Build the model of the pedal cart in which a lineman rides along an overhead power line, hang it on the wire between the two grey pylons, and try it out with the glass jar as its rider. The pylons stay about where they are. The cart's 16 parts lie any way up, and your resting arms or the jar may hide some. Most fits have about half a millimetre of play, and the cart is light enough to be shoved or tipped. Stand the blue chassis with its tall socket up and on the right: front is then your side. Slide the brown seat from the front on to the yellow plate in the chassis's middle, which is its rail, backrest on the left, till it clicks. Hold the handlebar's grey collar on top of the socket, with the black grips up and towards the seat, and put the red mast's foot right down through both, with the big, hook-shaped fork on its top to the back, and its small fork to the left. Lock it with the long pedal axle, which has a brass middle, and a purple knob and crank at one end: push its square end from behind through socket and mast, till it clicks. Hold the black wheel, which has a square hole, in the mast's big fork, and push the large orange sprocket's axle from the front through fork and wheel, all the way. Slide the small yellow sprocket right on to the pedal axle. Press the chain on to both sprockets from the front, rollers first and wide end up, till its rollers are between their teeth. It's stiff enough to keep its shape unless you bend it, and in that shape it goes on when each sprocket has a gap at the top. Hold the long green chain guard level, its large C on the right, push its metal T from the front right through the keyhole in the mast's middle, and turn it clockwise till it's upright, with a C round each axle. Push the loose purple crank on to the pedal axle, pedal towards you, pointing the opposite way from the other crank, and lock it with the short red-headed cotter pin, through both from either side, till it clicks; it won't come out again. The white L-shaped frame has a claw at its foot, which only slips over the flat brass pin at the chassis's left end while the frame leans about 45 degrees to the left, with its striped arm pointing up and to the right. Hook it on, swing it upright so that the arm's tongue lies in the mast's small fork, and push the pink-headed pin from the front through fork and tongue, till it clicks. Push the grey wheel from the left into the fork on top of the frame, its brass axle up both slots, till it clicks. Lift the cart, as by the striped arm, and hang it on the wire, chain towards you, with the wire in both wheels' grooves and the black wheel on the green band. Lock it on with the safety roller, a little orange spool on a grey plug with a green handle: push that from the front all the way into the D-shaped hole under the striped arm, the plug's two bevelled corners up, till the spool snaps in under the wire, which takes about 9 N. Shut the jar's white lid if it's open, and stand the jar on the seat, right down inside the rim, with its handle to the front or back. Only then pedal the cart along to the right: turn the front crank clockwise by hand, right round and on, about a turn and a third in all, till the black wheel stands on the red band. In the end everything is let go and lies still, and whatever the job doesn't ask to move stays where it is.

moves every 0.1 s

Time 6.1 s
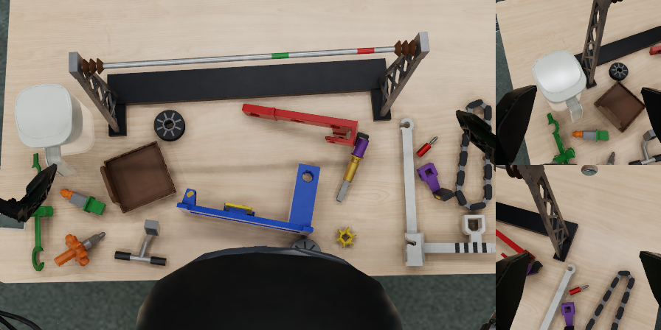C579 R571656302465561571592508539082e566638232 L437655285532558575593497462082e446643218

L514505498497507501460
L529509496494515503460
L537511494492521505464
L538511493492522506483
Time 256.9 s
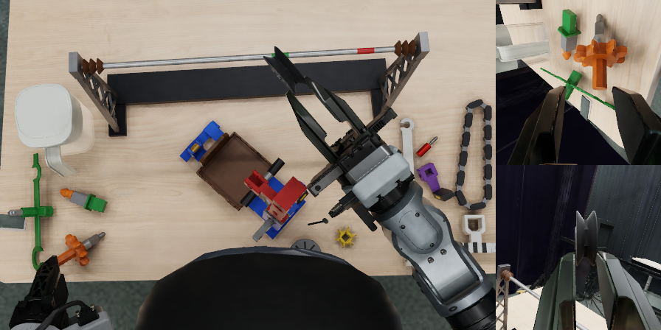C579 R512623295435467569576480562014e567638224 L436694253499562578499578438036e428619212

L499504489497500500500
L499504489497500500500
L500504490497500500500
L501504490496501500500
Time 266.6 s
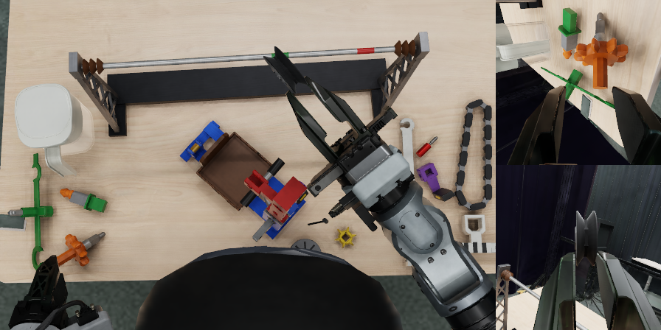C579 R512623295435467569576480562014e567638224 L436694253498562578498578438036e428619212

L500504489496501500500
L501504489496501500500
L500504489496500500500
L500504489497500500500
L500503489497500500500
L500503489497501500500
L500504489496501500500
L500504489496501500500
L500504489496500500500
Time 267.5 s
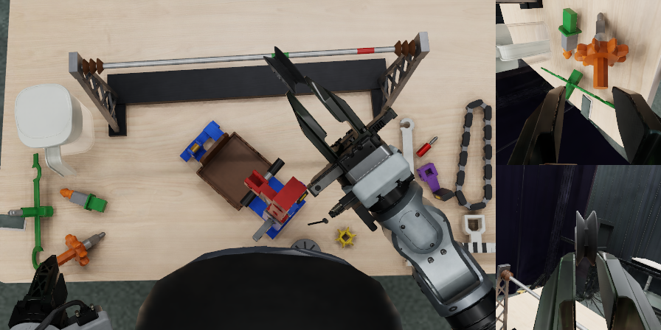C579 R512623295435467569576480562014e567638224 L436693253499562578498578438036e428619212

L500504489496500500500
L500504489496500500500
L500504489497501500500
L500504489497501500500
L500504489497501500500
L501504489496500500500
L501504489496500500500
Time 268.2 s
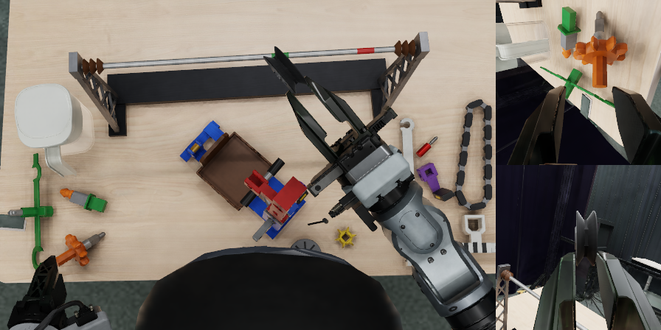C579 R512623295435467569576480562014e567638224 L435694253499562578498578438036e428619212

L501503490497500500500
L501503491497500500500
L501503491497500500500
L501503491497500499500
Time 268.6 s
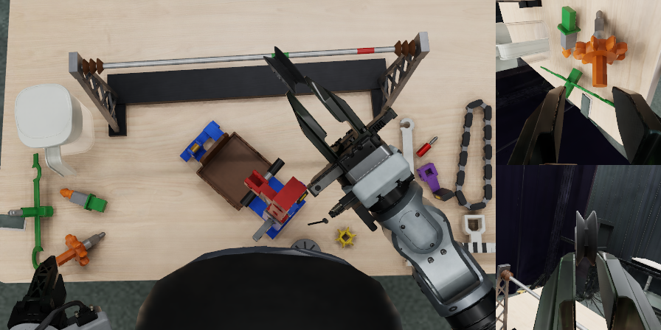C579 R512623295435467569576480562014e567638224 L435694253498562578498578438036e428619212

L502503490497500499500
L502503490497501499500
L501503491497501500500
L501503491497500500500
L500503491497500500500
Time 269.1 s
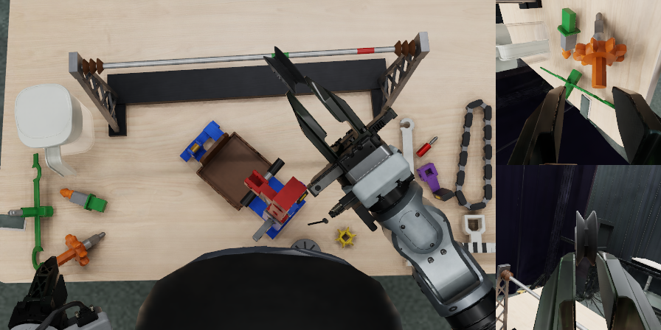C579 R512623295435467569576480562014e567638224 L436694253499562578498578438036e428619212

L500503491497500500500
L501503491497501500500
L501503491497501500500
L501503491497500500500
L500503491497500500500
L501503491497500500500
L501503491497501500500
L501503491497500500500
L501504491497500500500
L501503491497500500500
L502504491497500499500
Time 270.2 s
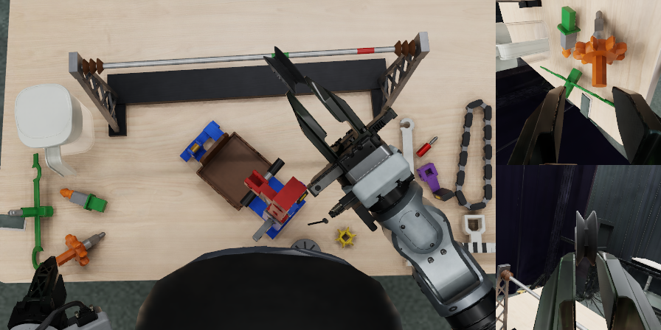C579 R512623295435467569576480562014e567638224 L435694253498562578498578438036e428619212

L501503491497500499500
L501503491497501499500
L501503491497501500500
L500503491497501500500
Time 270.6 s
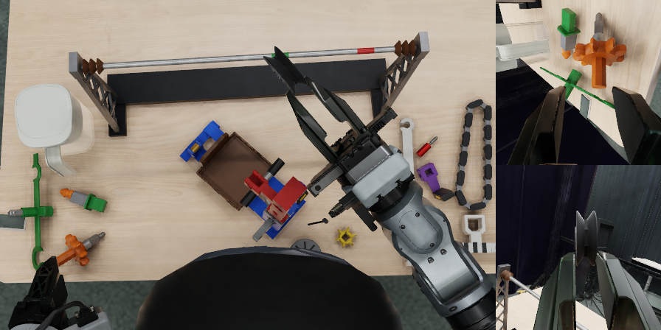C579 R512623295435467569576480562014e567638224 L436694253499562578499578438036e428619212

L500503491497500500500
L500503491497500500500
L500503491497500500500
L500503491497500500500
L500503491497500500500
L501503491497501500500
L501503491497501500500
L501503493
L500502494
L500502494
L500502494
L500502494
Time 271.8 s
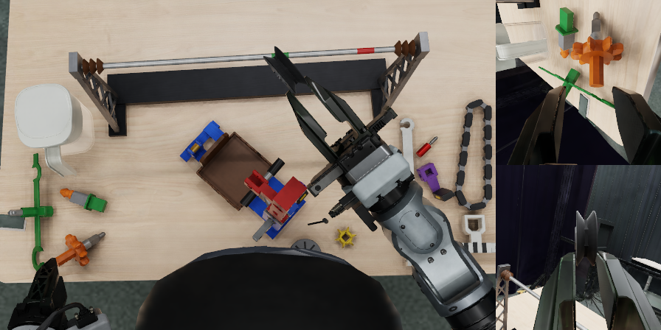C579 R512623295435467569576480562014e567638224 L436694252499563578498578437036e428619212

L500502494
L500502494
L500502494
L500502494
L500502494
L500502494
L500502494
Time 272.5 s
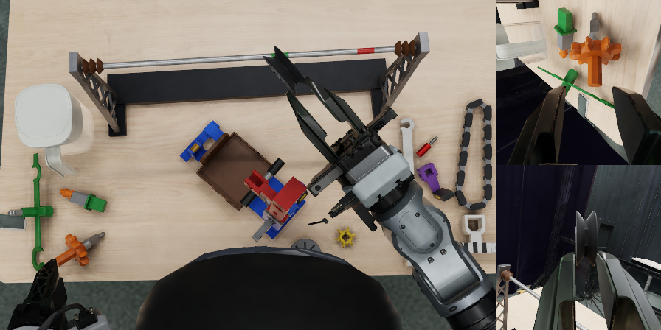C579 R512623295435467569576480562014e567638224 L436694251499563577498577437036e428619212

L500502496
L500501498
hold
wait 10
L500504504495496496500
